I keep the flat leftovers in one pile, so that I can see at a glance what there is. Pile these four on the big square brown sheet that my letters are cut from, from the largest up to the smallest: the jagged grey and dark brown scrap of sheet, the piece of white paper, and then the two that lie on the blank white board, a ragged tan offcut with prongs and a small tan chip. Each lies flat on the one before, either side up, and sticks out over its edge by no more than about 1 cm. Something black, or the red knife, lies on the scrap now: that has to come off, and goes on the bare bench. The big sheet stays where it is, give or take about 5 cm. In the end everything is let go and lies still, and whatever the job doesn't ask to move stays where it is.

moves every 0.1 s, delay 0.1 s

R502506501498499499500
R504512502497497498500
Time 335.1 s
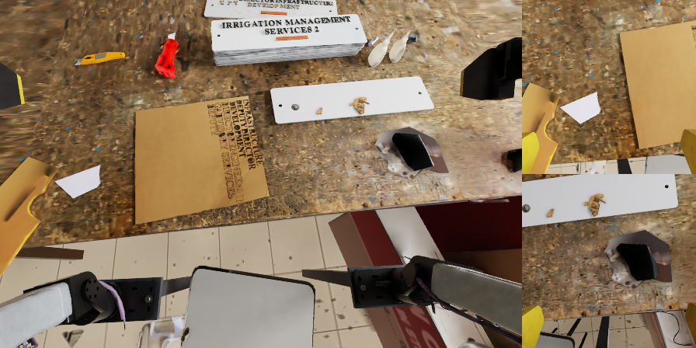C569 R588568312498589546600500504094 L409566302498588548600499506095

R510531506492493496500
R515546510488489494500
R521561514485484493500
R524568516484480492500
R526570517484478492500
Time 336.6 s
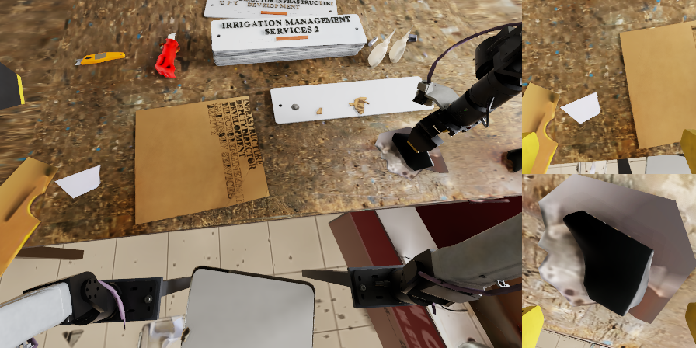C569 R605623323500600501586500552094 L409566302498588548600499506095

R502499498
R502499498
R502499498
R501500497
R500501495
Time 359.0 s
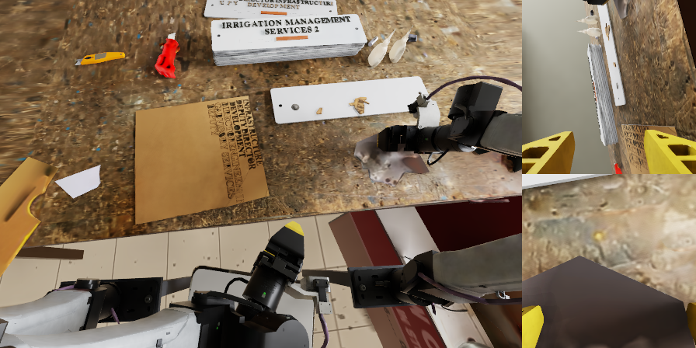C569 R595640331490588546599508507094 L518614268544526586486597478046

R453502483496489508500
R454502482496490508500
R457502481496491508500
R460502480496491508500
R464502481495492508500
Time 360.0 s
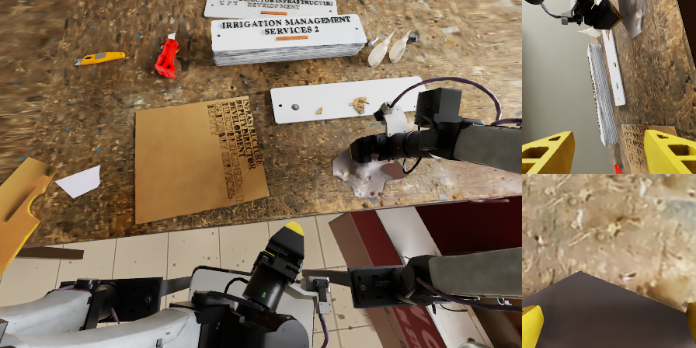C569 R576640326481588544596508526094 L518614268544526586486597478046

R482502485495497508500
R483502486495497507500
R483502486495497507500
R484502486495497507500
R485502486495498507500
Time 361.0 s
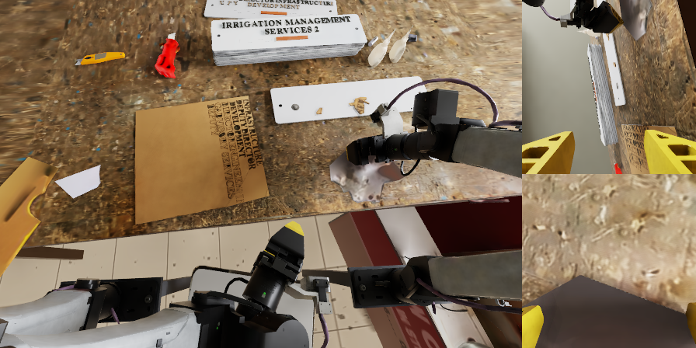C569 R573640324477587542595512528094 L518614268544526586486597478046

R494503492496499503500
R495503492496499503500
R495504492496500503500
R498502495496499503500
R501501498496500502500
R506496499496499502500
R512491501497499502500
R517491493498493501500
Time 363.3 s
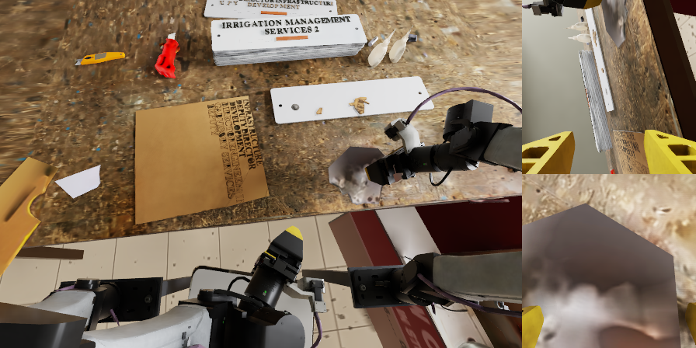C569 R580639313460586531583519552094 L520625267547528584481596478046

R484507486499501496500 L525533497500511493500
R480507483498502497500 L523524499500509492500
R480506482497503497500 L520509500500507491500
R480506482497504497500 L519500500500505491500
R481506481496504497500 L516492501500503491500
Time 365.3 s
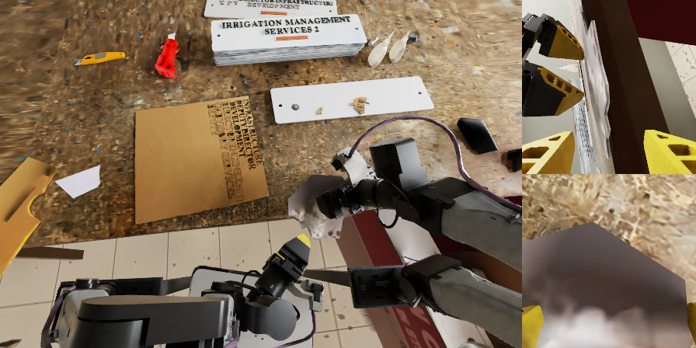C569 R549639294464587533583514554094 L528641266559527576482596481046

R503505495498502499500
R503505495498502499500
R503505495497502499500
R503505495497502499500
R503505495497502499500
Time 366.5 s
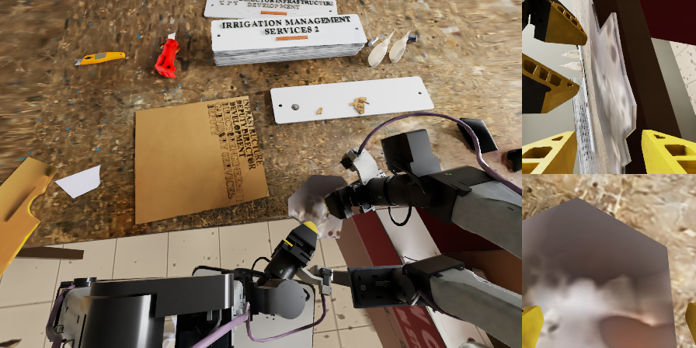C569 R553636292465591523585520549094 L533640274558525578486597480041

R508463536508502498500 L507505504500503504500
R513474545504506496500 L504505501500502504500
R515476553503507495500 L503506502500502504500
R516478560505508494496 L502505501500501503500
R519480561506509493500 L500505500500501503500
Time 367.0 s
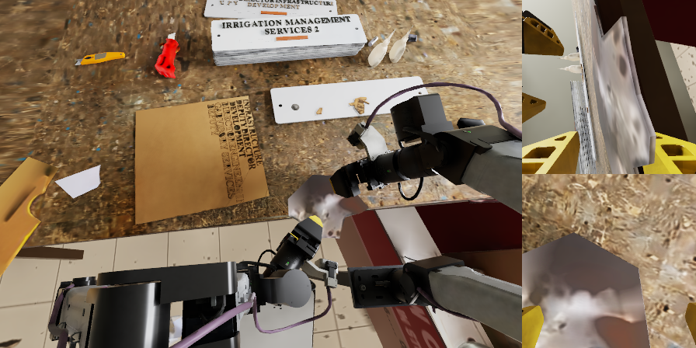C569 R555628300468593518587522543094 L536640276559525577485597480039

R522484563506510491500 L500504499500501503500
R520485553507508492500 L500504499500501503500
R521485553507509492500 L499504499500501503487
R522485556507510492500 L499503499500500502487
R525485564506511491500 L500502500500500502493
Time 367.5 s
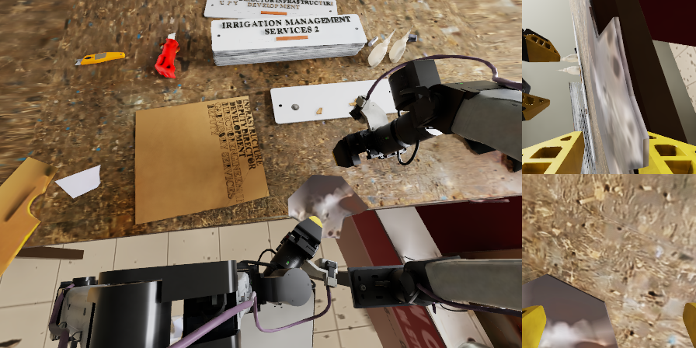C569 R559627314474596514592520534091 L536641276559526576483596480030

R521486554507509492500
R523486553507509491495 L500500500500500500487
R524486553506510490495 L500499500500500499487
R527487561505512490500 L500499500500500499494
R524487552506510491500
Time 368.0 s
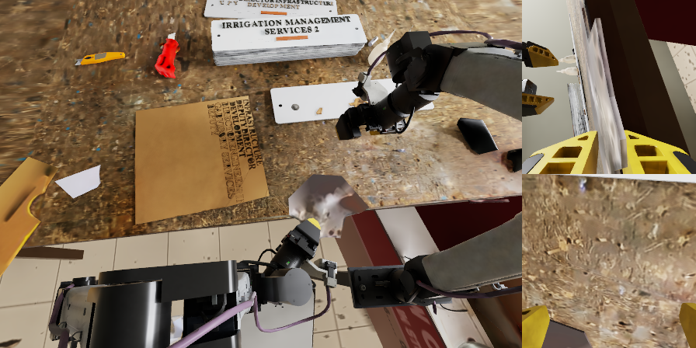C569 R562627329482598511596515524086 L536642276559527576481596480014

R525487549505510491500
R525487547504510490500
R526487551505510490500
R524489544506509491500
R523489536505508491500
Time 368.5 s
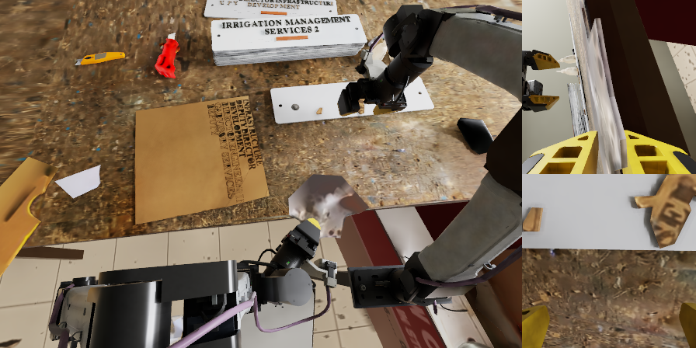C569 R566626344489599509599510514086 L536642276559527576481596480014

R522489533506507492500
R521489533506506492500
R521489531507505492500
R520489529507505493500
R518489527508504493500
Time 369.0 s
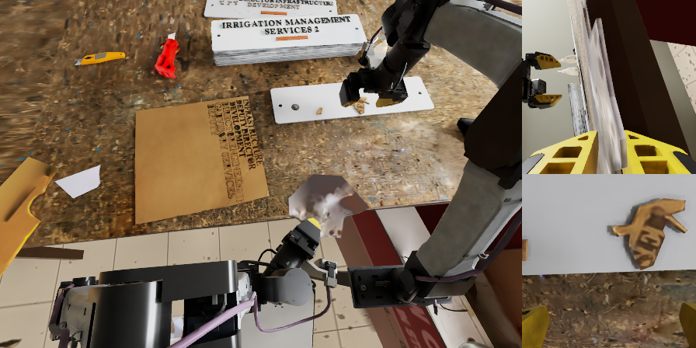C569 R569626350493600506599507508086 L536641276559527576482596480014

R518489527508504493495
R518489528508504493495
R518489529508504494500
R518490526508503494500
R517490522508503494500
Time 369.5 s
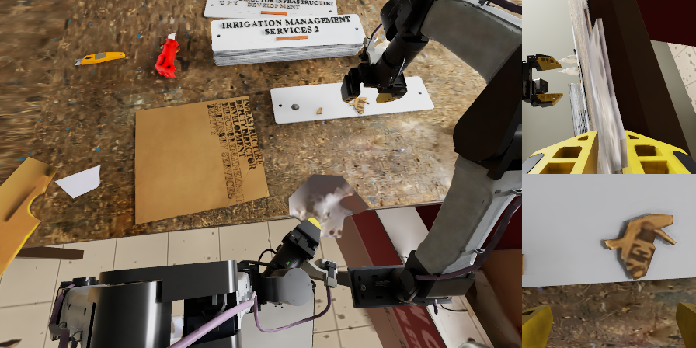C569 R569626353495600505600505506082 L536641276559527576482596480014

R516490520508502494500
R515489520509502494500
R515489522510502495500
R515490522510502495500
R513490521509501496500
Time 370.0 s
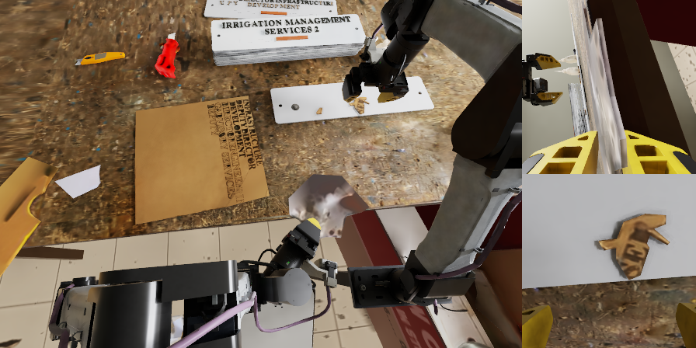C569 R571626354496600505600503505082 L536641276559527576482596480014

R509493516507501497500
R504497510504500498500
R500501503
R499502500
R498501500
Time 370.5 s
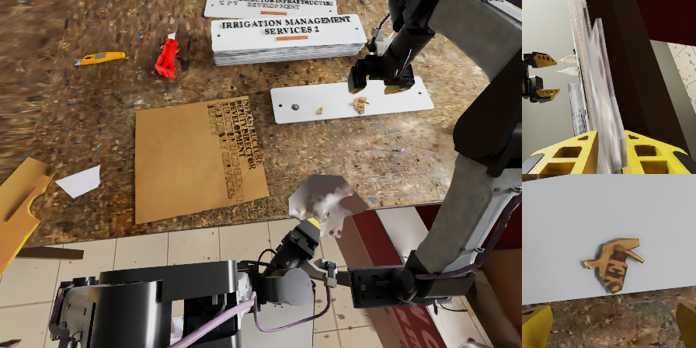C569 R574623358500599512600500503082 L536641276559527576482596480014

R498501499
R498501499
hold
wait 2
L500499500500500500495
L500498500500500500495
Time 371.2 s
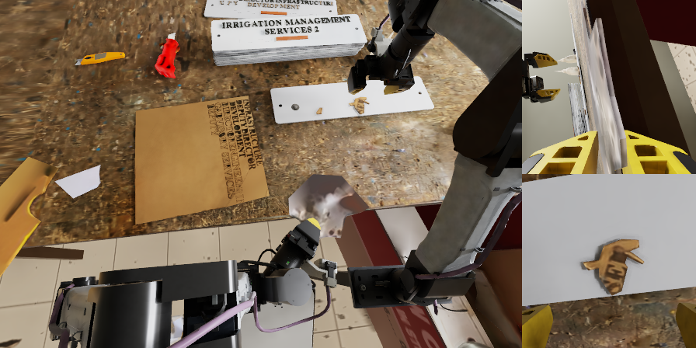C569 R574624358500599512600499503082 L536641276559527576482596480013

L500495500500500500493
L500493500500500500495
L500485500500500501495
L499481499500500504495
L497474499500500506500
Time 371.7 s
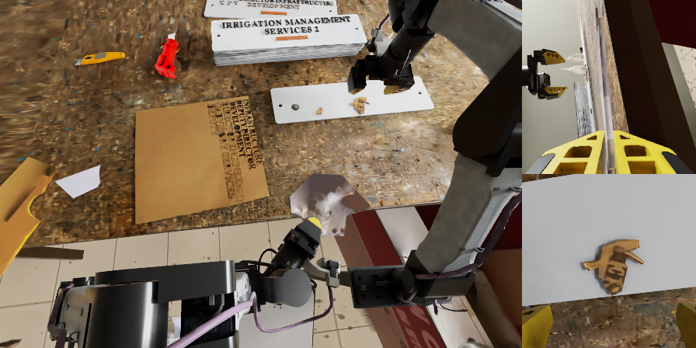C569 R574624358500599512600499503082 L537637277560522577488597481004

L494476499499501508500
L489474502499497505500
L485474506499493503500
L471481513498484502504
L457487519498477502500
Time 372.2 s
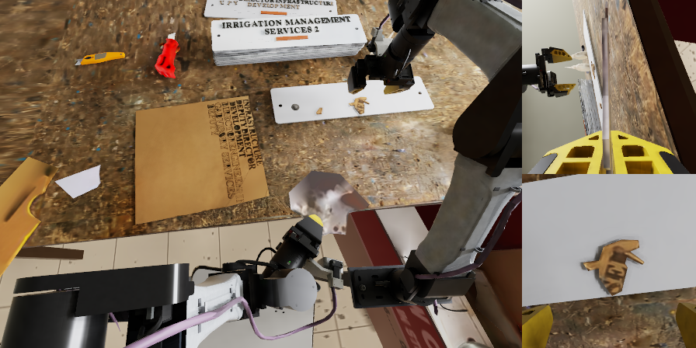C569 R574624358500599512600499503082 L534629277557527577482596479002

L445491525498471501500
L439490528499467500500
L436489529500465499500
L434488528501464499500
L433488527502464500500
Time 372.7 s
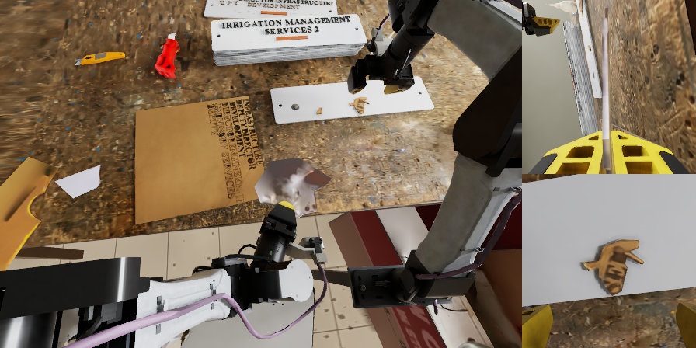C569 R574624358500599512600499503082 L516629285529532590488595470003

L432488526503464500500
L435485524504465500500
L437482523505466499500
L445484518506470500500
L452487513507474502500
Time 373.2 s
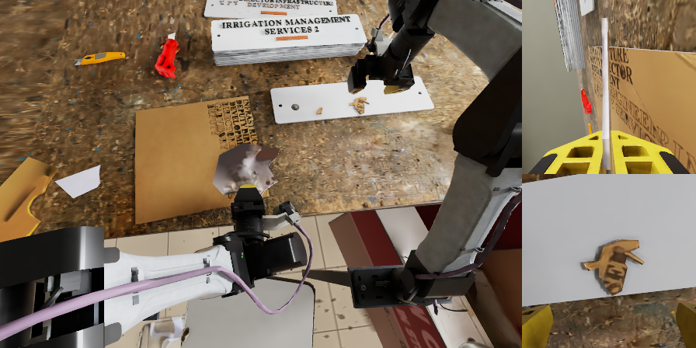C569 R574624358500599512600499503082 L494630295490534594502594466003

L464496507507483503500
L472506503506490505500
L479506501505495506500
L486504501504497505500
L491502500503498504500
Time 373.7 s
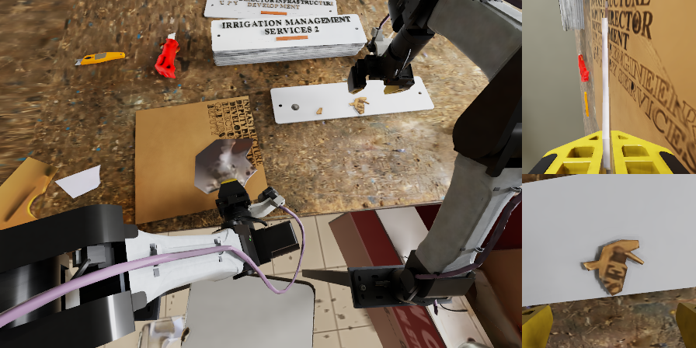C569 R574624358500599512600499503082 L484631298474530592509595471002

L492500500502498504500
L492500500501499504500
L493499500500499504500
L493499500500499504500
L493499500499499505500
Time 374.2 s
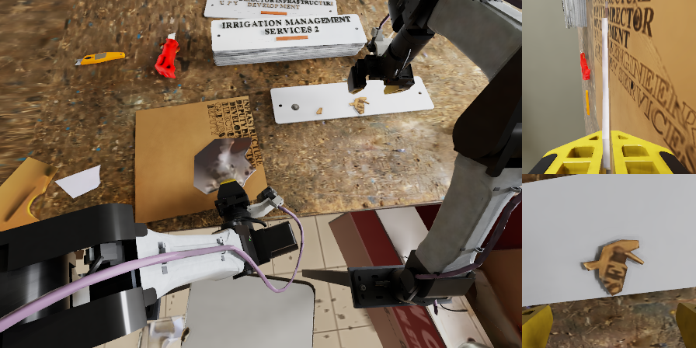C569 R574624358500599512600499503082 L484632298473528592510596474002

L494499500500499504500
L496499499500500504500
L498499499
L499498499
hold
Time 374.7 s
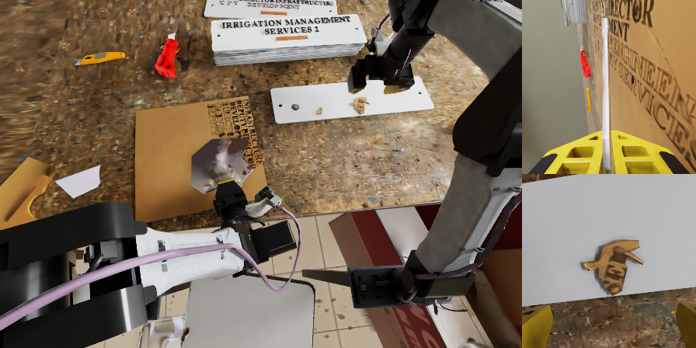C569 R574624358500599512600499503082 L482632298472528592507596473003

hold
hold
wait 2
L500499500501500500514
L501498500501500500508
hold
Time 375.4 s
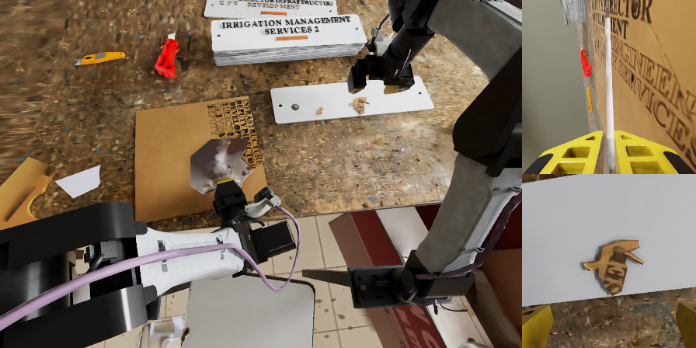C569 R574624358500599512600499503082 L482632298471528592506596473010

hold
hold
hold
hold
L501501501491500496509
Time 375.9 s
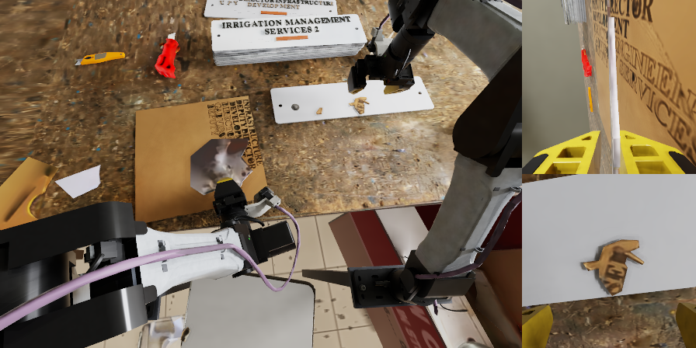C569 R574624358500599512600499503082 L482632298471528592506596473011

L501503501481500493509
L503506499470500490513
L504507498463500487508
L507510494461501486510
L508515489460502487507
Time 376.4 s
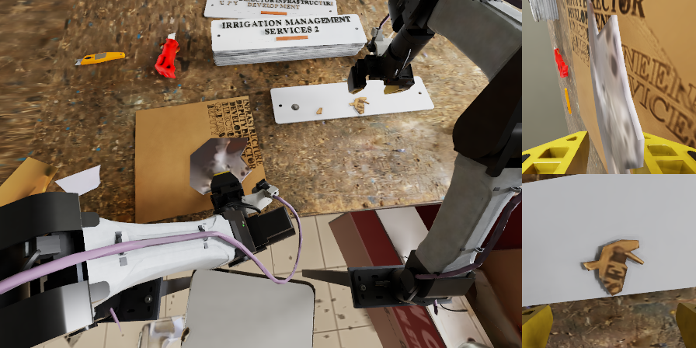C569 R574624358500599512600499503082 L481632299472549582514587453028

L509515481465503489506
L512511476470503491500
L514505469479503492500
L516500467486503493500
L513484470492502494500
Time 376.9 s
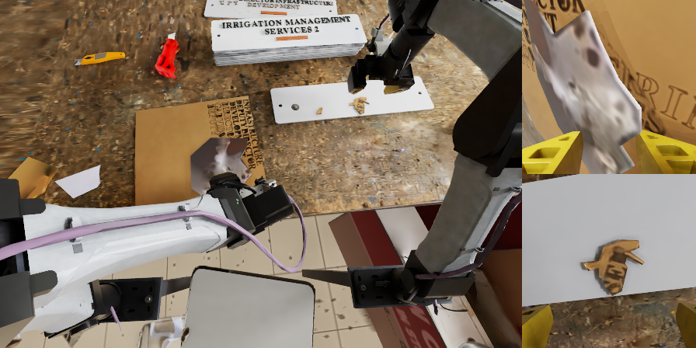C569 R574624358500599512600499503082 L482637294476575562520566428035

L511469475494501494500
L496462484493498492500
L481463489491497491500
L455478493486496492510
L434493498482496493510
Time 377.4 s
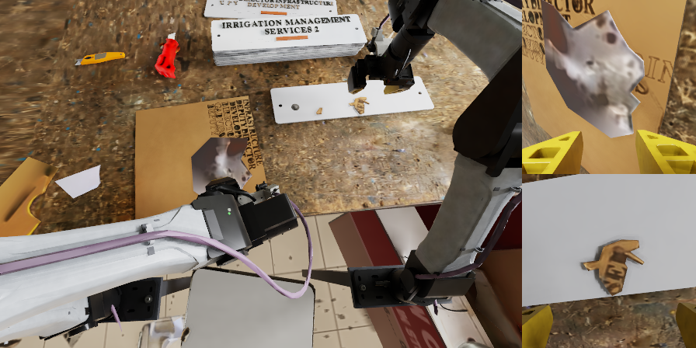C569 R574624358500599512600499503082 L481626288482579559524561425037

L420505500479498494512
L423507501478501492507
L430506501478504489511
L435506502479506488508
L437507502479509487511
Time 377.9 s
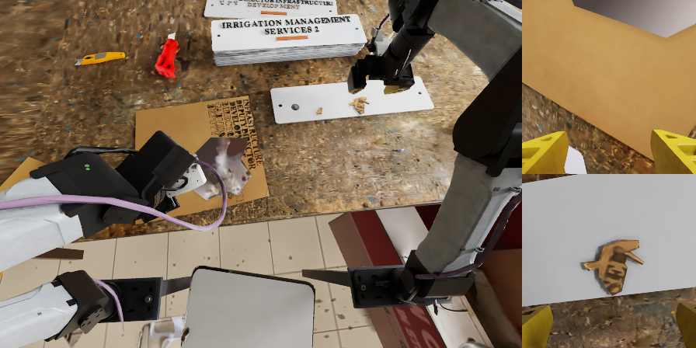C569 R574624358500599512600499503082 L444624292479590538542543420057

L439508503480511486507
L440506504481512485510
L443503509483512485507
L448499515486513485510
L452498516489512485506
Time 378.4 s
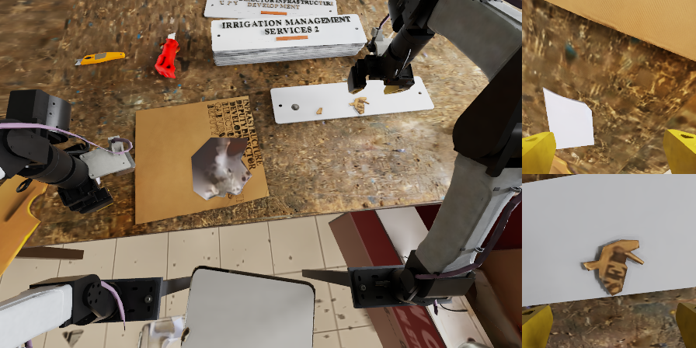C569 R574624358500599512600499503082 L409627292486598511553516417073

L462498513491511486506
L470498510493509487500
L485498506496508489500
L495498504498507490500
L504498503500506491500
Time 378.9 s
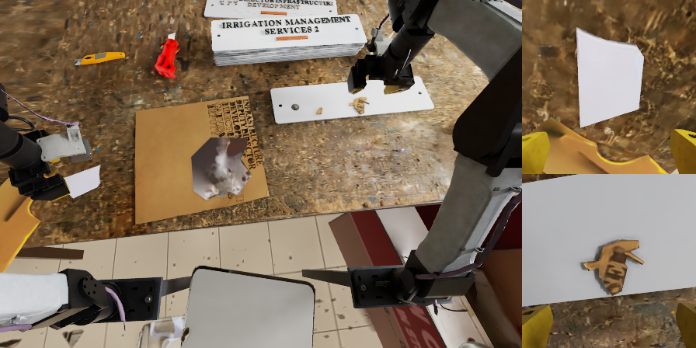C569 R574624358500599512600499503082 L390628296493600497551501414080

L508497504501505491500
L510498504503503492500
L510498505503502492500
L510498505503502492500
L510498505503502492500
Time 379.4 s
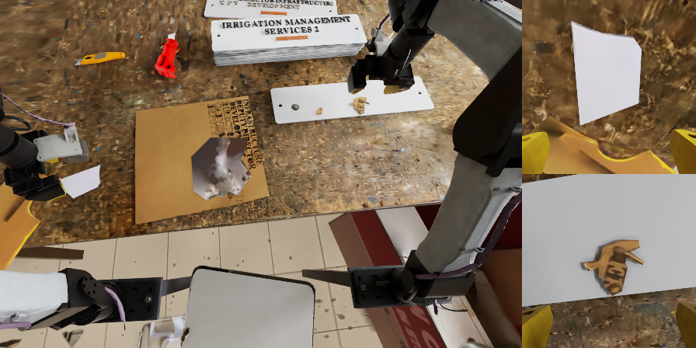C569 R574624358500599512600499503082 L389627296495600495549499413080

L509498505503501493500
L507499504503501495500
L505500502502501496500
L502500501
hold
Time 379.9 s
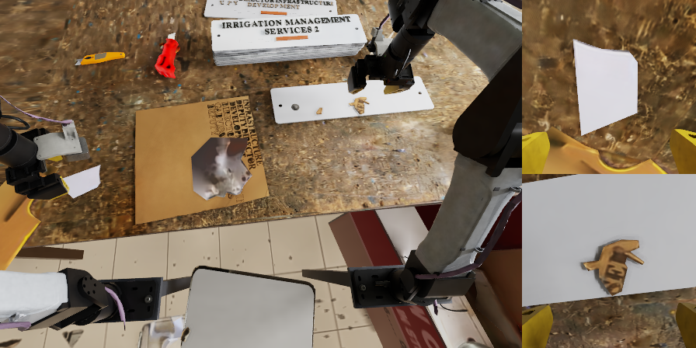C569 R574624358500599512600499503082 L391627297501600498547498412080

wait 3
L500503500
L500507500
L500517500
L500526500499499501500
L501524499
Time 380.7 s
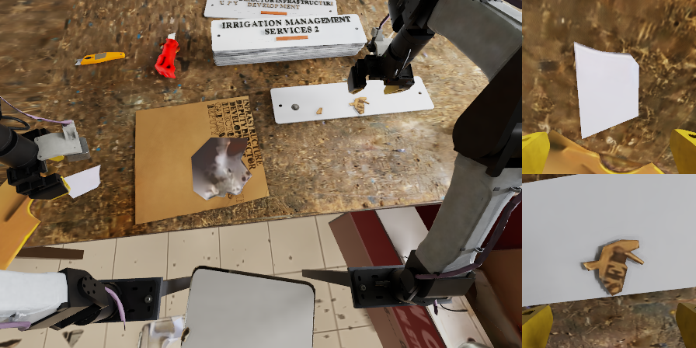C569 R574624358500599512600499503082 L391629297502600498547498412080

L500524500
L499521502
L499522502
L500518501
L499515501
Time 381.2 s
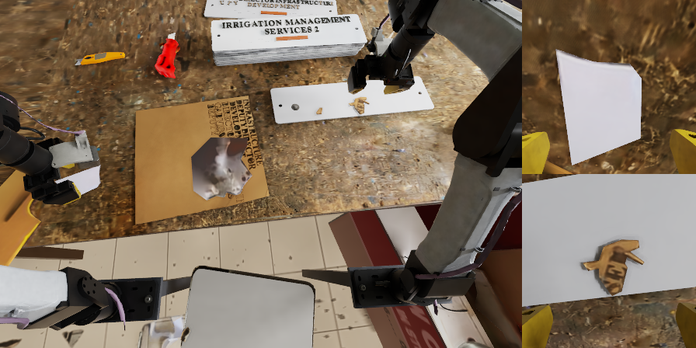C569 R574624358500599512600499503082 L392636296503600497547496412080

L499513501
L500514500
L501513499499499501500
L501512499
L500512499
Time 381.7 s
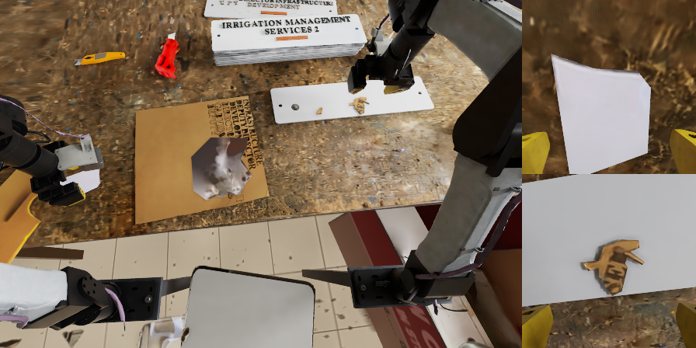C569 R574624358500599512600499503082 L391640297502600498547497412080

L500512499
L500512498
L501510498
L501507498
L501506498499499501495
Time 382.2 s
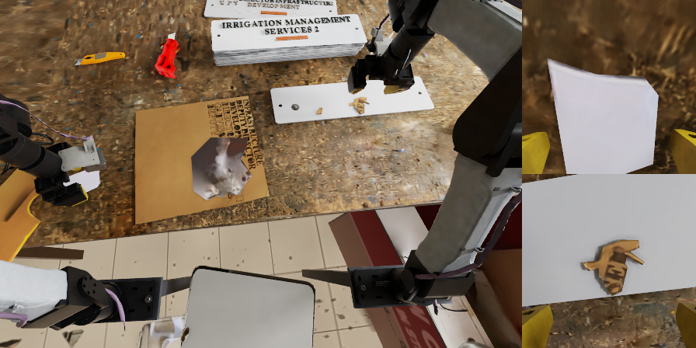C569 R574624358500599512600499503082 L391642297503600498547497412080

L501506498499499501495
L501506497499499501494
L501506497499499501494
L501505496499499501494
L502505495498500501494
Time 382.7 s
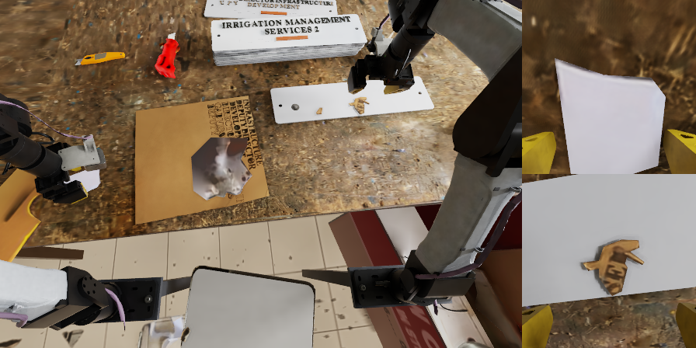C569 R574624358500599512600499503082 L391642298502600499547498412070

L502505494498500500494
L502505493497500500494
L502505493497500500494
L502505493497500500494
L502505493497500500494
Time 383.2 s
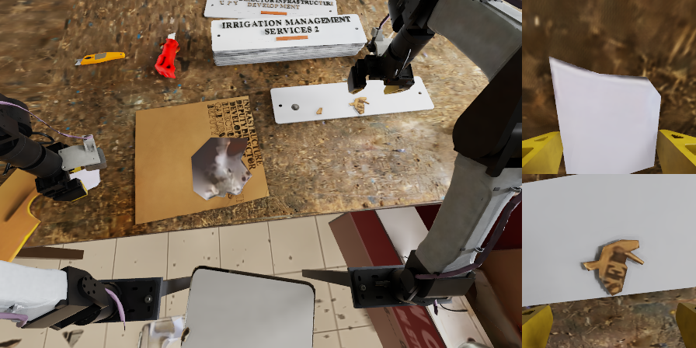C569 R574624358500599512600499503082 L391642298501600500548499412061

L502505494497500500494
L502505494497500500495
L502505494497500500507
L502505494
L502505494
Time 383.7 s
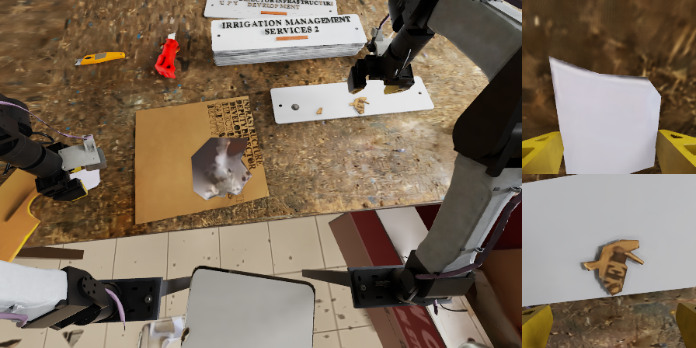C569 R574624358500599512600499503082 L391642298501600500548499412060

L502505494
L502505494
L502505494
L502505494
L502505494
L502505494
L502499493
L502494494
L504479494
L506465494
L517459497498505500500
L526457503501510502500
L546469504501518501500
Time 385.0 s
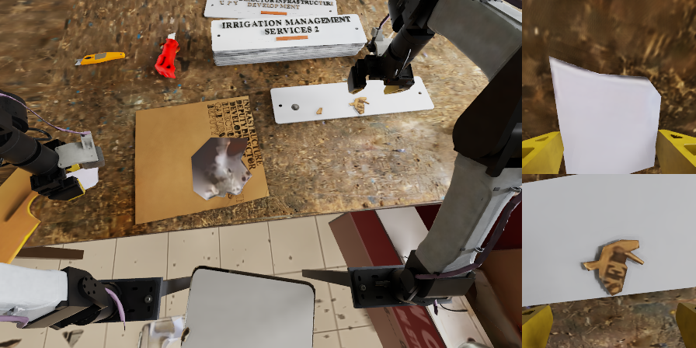C569 R574624358500599512600499503082 L394636297503600497545496411060

L560480503500522501500
L570488504500525501500
L574492502500526501500
L574492503500526501500
L573491504501525501500
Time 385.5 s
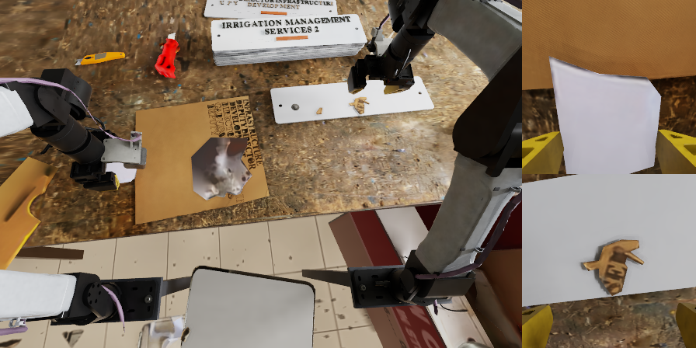C569 R574624358500599512600499503082 L421632301501600497511496401060

L572491507501525501500
L573492511502525500500
L572493512502524500500
L571494511501524501500
L563495510501523501500
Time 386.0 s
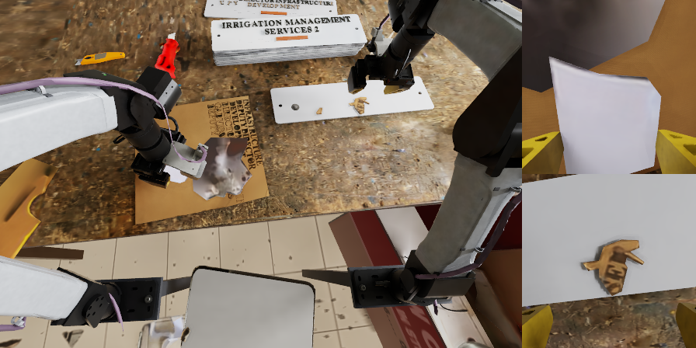C569 R574624358500599512600499503082 L453632304500600497472497404060

L556496509501523501500
L540502506501517501500
L530506504500513501500
L516508503500507501500
L509507505501504500500
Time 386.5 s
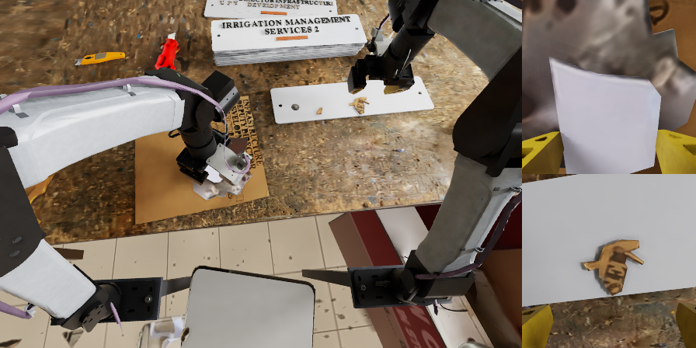C569 R574624358500599512600499503082 L473635306499600496451496413060

L505501506503503500500
L504497507503503499500
L503496505503503500500
L502496504502503500500
L502496504502502500500
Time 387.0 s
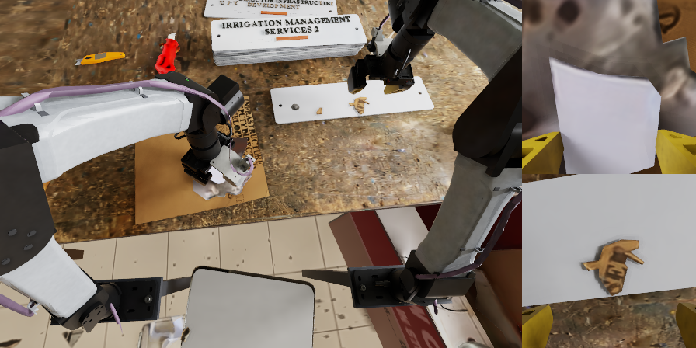C569 R574624358500599512600499503082 L474637307499600497450496414060

L502496503
L502496503
L502496503
L502496503
L501497503
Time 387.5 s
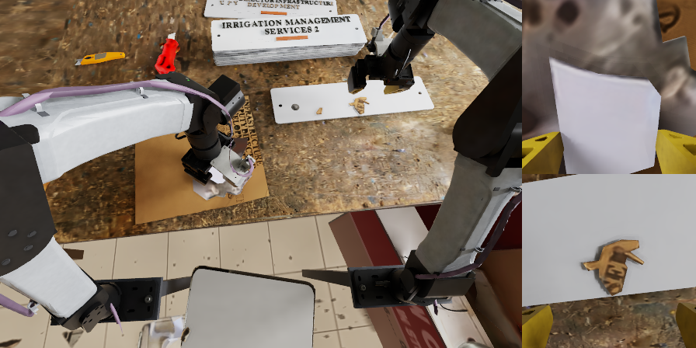C569 R574624358500599512600499503082 L474637307498600497448497414060

L501498502
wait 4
L501502499
L501504499
L502508498
L503512498
L501514497
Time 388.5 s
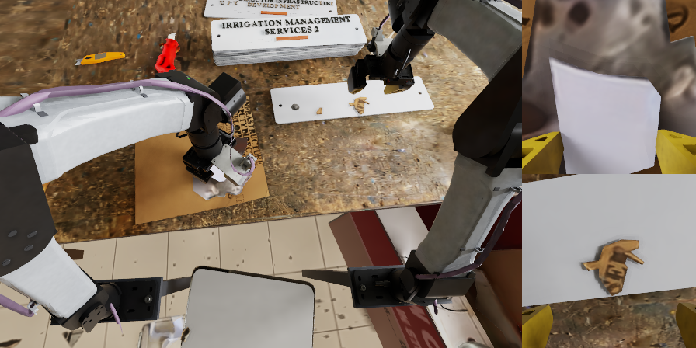C569 R574624358500599512600499503082 L475636308499600499448499415060

L499515496
L497514495498499501514
L497512495498499502514
L497510495498499502509
L496509494497499502500
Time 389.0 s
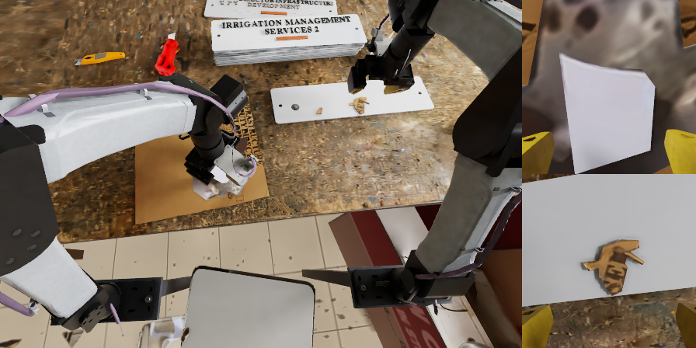C569 R574624358500599512600499503082 L476638309500600501447501415074

L496509494497499501500
L496509494497499501500
L497502495
L498493497
L496476498
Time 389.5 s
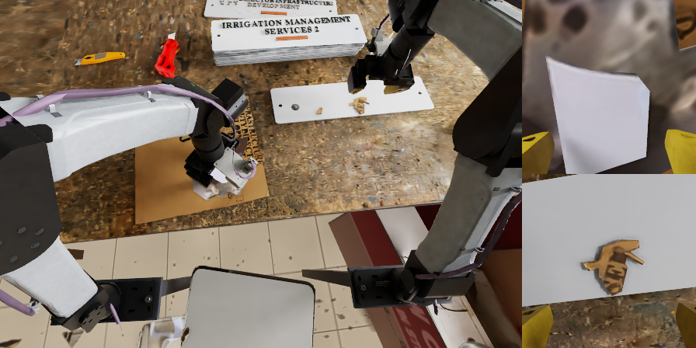C569 R574624358500599512600499503082 L475639308499600499447498415074

L493461499
L494459500
L485455500502494497500
L475455499502488496500
L464458500502483495500
